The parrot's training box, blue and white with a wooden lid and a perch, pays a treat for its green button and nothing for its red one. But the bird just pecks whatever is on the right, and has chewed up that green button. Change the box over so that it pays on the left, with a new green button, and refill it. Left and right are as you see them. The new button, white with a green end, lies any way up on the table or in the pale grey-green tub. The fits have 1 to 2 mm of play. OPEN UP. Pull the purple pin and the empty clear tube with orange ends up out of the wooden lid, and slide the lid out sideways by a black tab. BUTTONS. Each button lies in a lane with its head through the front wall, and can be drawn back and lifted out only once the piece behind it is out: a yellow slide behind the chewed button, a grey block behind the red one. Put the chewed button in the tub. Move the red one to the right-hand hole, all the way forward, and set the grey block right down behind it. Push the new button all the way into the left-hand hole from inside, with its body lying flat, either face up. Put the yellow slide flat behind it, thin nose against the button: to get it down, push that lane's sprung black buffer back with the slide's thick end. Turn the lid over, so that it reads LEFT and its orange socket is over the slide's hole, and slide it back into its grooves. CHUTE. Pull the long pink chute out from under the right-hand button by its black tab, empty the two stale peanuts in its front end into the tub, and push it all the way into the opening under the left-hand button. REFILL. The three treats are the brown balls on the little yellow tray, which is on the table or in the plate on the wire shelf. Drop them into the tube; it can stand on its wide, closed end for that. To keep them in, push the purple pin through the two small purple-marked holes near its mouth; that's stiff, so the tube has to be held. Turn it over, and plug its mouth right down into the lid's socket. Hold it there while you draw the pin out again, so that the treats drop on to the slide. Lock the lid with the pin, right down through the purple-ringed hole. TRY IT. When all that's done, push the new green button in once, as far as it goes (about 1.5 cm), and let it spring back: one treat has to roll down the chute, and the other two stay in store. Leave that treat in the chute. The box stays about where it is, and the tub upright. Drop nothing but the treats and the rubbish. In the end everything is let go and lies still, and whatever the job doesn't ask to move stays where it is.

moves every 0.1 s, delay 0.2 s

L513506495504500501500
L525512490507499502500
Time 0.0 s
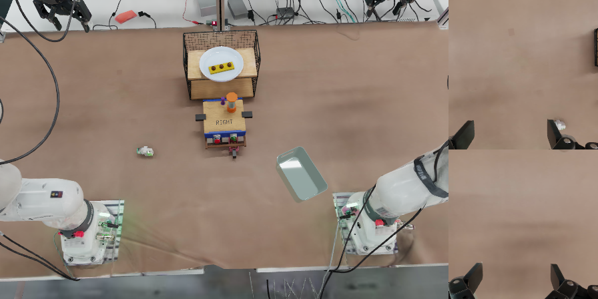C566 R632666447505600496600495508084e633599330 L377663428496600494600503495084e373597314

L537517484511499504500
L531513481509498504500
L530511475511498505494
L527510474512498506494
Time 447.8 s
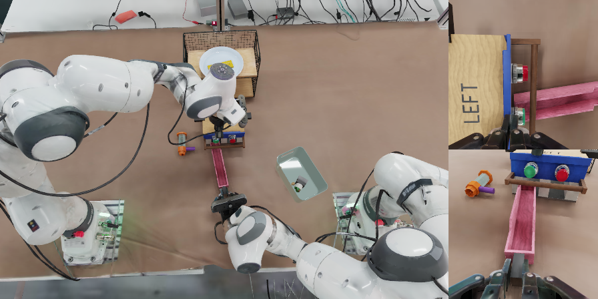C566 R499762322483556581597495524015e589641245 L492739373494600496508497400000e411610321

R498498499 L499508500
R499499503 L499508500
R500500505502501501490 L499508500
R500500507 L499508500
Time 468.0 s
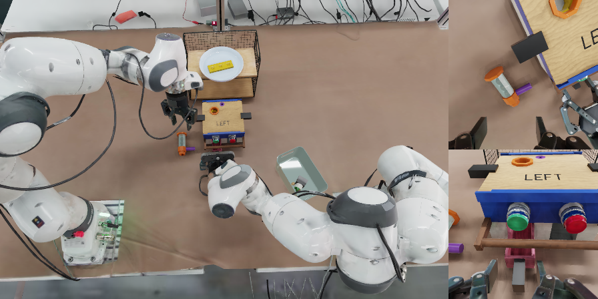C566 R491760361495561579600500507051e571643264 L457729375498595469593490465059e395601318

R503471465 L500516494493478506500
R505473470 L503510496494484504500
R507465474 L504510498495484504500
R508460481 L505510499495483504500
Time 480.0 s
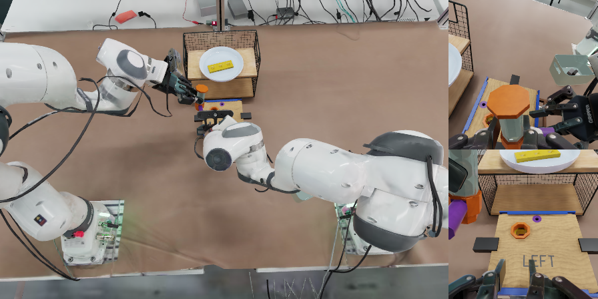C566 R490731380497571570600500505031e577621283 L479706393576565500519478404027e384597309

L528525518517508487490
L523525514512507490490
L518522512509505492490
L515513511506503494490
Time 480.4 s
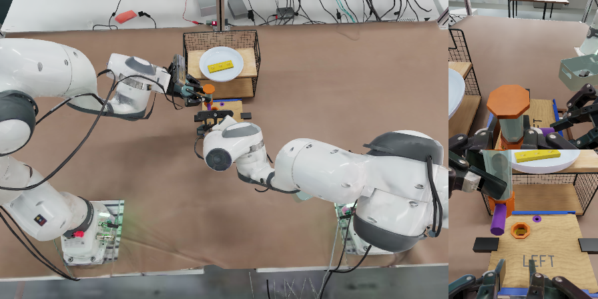C566 R490731380497571570600500505031e577621283 L485713398584554506509496400027e391600316

L513509509503502496490
L513506507501501497490
L513505506500501497490
L512506505500501497490
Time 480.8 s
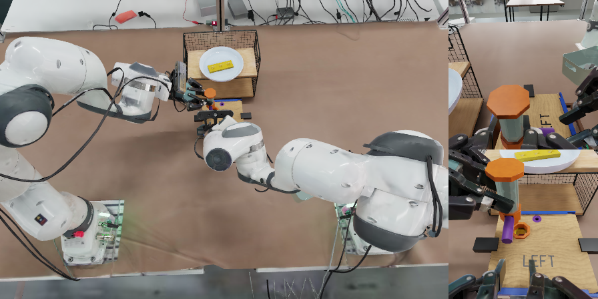C566 R490731380497571570600500505031e577621283 L486719400586551507506503400027e394603322

L512507505499501497490
L512508505
L512508505
L512505505
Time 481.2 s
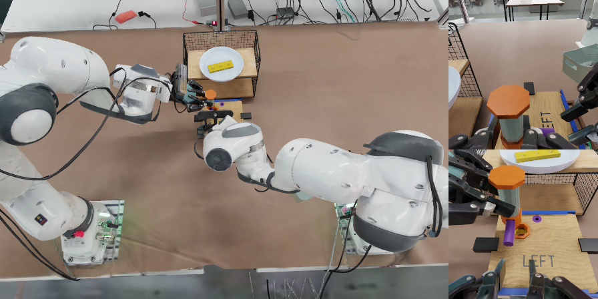C566 R490731380497571570600500505031e577621283 L487722400586550507506503400027e395604323

L512502505
L512499505
L512497504
L510498504
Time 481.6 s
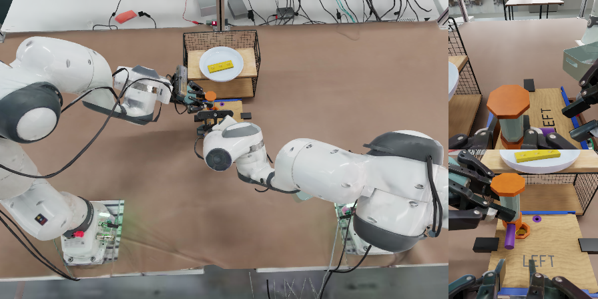C566 R490731380497571570600500505031e577621283 L487724400586550506506503400027e396605325

L508500502
L505501500
L502501499
hold
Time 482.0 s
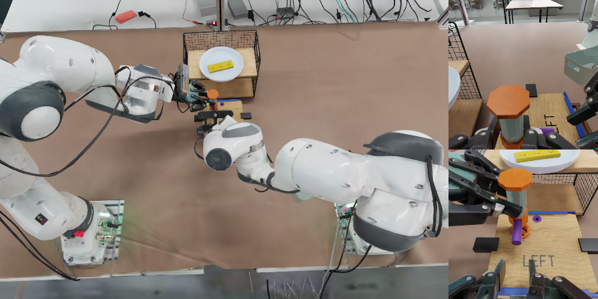C566 R490731380497571570600500505031e577621283 L489723402587548506505503400027e397605326

L499499499
L499498499
L499498499
L499498499
L499498499
L499498499
L499498499
L499498499
L499501498
L498503497
L498505496
L498507495
L498508495
L497508495
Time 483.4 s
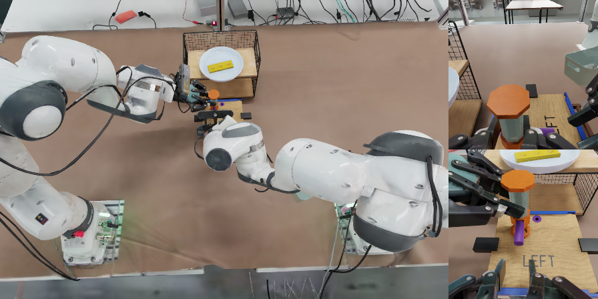C566 R490731380497571570600500505031e577621283 L490724402587548506505502400027e398606326

L497507496
L497507497
L497507497
L497507497
L498506497
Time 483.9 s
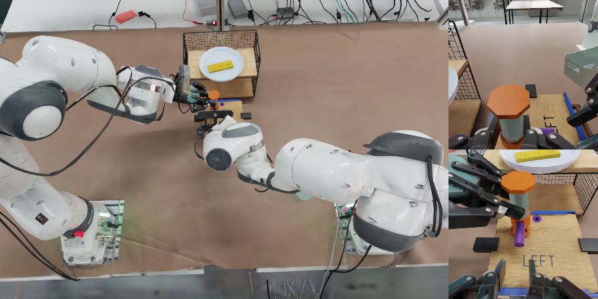C566 R490731380497571570600500505031e577621283 L490724401587548506506502400027e398606326

L499504498
hold
hold
hold
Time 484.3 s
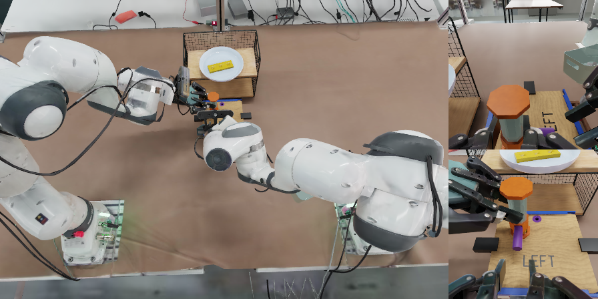C566 R490731380497571570600500505031e577621283 L489726401587549506505502400027e398606327

hold
L500500500
hold
L500501501
L500502501
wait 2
L500503500
L500505500
L500507500
L500508500
L501508501
L500509501
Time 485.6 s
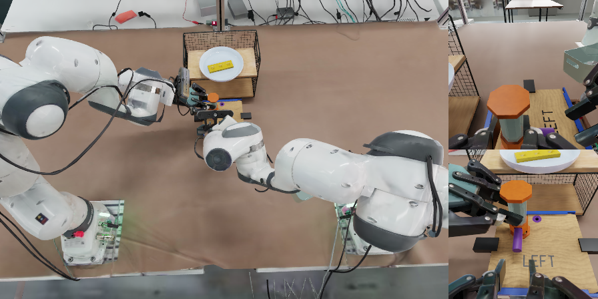C566 R490731380497571570600500505031e577621283 L489727401587548506505503400027e398607327

L500510501
L500512501
L500512500
L501510500
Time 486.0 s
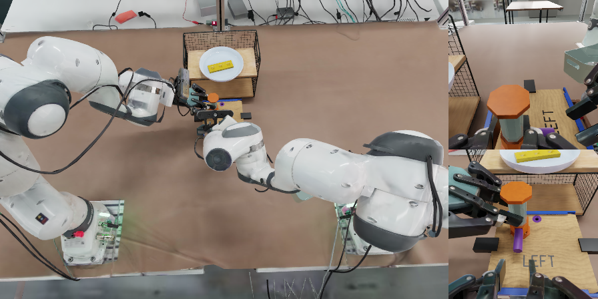C566 R490731380497571570600500505031e577621283 L489728401588547506506503400027e398607328

L501508500
L501506500
L501505500
L501505500
